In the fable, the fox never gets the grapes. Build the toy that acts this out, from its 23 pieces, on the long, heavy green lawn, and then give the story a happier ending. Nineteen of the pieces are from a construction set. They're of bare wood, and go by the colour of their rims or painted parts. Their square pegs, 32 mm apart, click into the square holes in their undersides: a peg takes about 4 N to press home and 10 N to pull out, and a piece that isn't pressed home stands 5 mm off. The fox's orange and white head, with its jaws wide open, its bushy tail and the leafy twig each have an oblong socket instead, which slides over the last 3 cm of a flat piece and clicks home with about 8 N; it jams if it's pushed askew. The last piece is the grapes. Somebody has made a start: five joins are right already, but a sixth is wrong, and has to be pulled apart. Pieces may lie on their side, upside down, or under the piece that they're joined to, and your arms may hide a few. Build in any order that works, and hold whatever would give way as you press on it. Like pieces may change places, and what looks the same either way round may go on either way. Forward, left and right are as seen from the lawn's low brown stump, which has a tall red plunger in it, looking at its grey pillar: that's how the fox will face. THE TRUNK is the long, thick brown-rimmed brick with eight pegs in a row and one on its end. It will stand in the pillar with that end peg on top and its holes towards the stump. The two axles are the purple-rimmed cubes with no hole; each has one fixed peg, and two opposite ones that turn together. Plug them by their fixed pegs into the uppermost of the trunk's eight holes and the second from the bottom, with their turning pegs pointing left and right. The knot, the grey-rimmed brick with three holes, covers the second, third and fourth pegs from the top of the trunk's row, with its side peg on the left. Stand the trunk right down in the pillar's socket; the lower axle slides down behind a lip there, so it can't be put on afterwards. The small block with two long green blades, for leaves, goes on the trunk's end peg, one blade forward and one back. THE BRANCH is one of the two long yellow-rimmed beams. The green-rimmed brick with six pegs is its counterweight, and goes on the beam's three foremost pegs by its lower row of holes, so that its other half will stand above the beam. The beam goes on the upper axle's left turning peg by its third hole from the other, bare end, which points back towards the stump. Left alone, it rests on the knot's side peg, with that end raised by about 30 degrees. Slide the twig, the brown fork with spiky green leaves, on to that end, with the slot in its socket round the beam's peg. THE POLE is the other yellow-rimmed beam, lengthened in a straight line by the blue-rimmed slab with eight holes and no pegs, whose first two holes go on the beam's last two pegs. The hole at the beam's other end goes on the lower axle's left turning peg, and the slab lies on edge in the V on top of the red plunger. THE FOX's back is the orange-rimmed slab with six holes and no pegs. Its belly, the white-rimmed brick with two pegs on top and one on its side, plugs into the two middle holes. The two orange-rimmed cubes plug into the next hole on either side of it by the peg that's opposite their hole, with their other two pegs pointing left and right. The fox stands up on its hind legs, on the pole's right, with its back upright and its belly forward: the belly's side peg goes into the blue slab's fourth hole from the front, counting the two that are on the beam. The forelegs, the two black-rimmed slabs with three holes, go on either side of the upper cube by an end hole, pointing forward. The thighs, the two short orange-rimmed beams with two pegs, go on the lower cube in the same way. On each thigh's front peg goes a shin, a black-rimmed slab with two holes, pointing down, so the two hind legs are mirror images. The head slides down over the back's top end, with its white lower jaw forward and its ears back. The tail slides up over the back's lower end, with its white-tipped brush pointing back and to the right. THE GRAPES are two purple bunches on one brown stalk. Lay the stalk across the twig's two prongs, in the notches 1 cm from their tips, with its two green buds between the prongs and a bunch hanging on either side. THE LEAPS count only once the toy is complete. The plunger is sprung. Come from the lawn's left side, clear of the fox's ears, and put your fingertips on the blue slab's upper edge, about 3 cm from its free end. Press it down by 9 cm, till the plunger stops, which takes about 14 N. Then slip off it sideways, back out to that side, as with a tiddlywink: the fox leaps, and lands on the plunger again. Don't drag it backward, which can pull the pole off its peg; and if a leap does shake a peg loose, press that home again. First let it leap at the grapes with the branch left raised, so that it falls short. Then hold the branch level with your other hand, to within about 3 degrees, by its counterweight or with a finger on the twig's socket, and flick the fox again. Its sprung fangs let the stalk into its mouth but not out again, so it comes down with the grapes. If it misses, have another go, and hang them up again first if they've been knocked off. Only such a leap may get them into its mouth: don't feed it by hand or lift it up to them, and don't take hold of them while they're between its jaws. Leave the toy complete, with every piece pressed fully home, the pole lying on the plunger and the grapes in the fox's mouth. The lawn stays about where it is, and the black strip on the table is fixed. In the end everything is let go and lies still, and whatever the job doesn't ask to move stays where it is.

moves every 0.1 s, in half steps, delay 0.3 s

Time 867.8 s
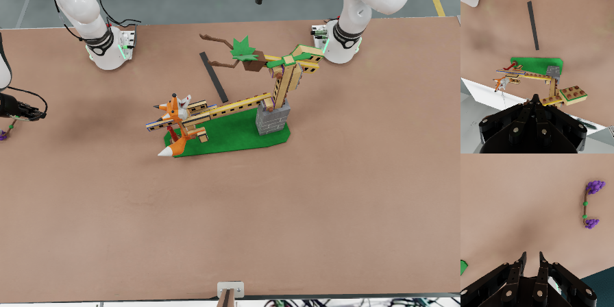C570 R322722372508595531413491549033e354596447 L520643414492589455596518520001e635598492

R400544528493480522500 L550426510526510505500
R417538528495484516500 L538438509520510503500
R417542528495484516500 L525456484519510502500
R414544525496482519500 L512476464519510502500
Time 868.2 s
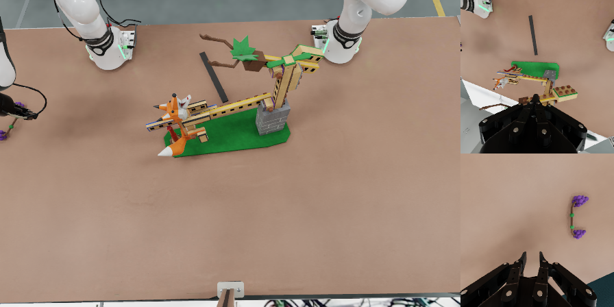C570 R310726374498596527411486544033e354596448 L529635415487593465595521523001e641599492

R405550524494480521500 L505490446520510503500
R424546521496484515500 L497494453517510500500
R424552521496484515500 L483506442516510499500
R420556517496482515500 L469516434512510497500
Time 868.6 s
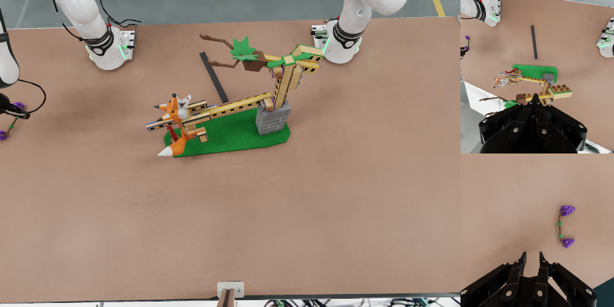C570 R299731376487597521410480539033e353596449 L535629412482595475594524525001e644600491

R412564517495482516500 L461524421511510498500
R432560514496488512500 L460518433508510499500
R442564511496490509500 L458520426508510499500
R448566509497492508500 L457522423506510499500
